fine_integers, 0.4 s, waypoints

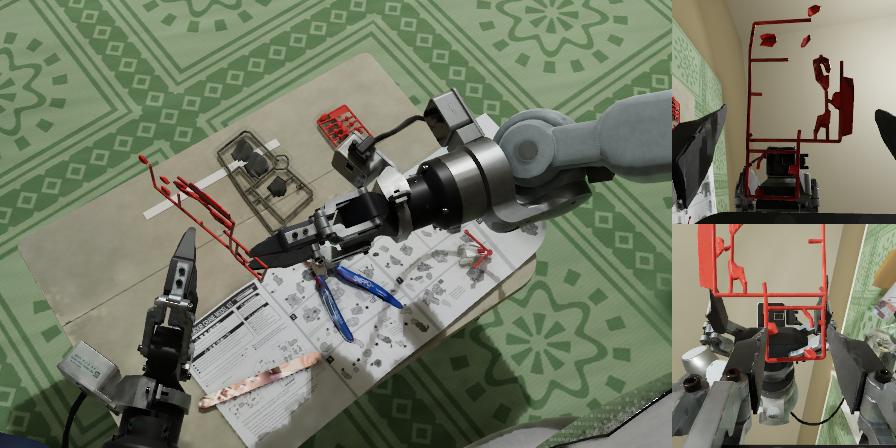R 381 66 214, 13 99 5, 17 3 -99, 38. L 407 118 240, 76 -64 8, -17 -8 98, 91. Camera 52 183 950, 39 -23 -89, -51 -86 0
38127,6604,21361,-15236,-229,-2403,3823,40726,11824,24030,14556,5318,8306,9138

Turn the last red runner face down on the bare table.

43351,6416,18362,-16256,-2575,-2943,0,40345,12593,24021,14904,4946,8406,9172
